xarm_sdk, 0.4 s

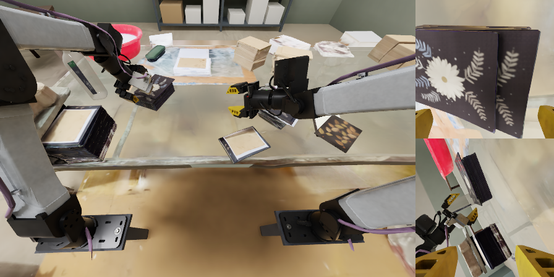R 365 -96 150, 51 75 -42, -46 -18 -87, 48. L 509 270 95, 39 -17 -90, -83 36 -43, 89. Camera -18 -3 461, 58 -2 -81, -2 -100 1
right.set_servo_cartesian([365.3, -96.4, 149.8, -115.7, 14.7, -40.9])
right.set_gripper_position(428)
left.set_servo_cartesian([509.3, 269.7, 94.9, -154.6, -0.1, -113.4])
left.set_gripper_position(800)

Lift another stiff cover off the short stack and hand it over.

right.set_servo_cartesian([365.0, -96.3, 149.6, -115.7, 14.7, -40.9])
right.set_gripper_position(436)
left.set_servo_cartesian([508.8, 269.1, 61.1, -154.7, -0.3, -113.2])
left.set_gripper_position(806)
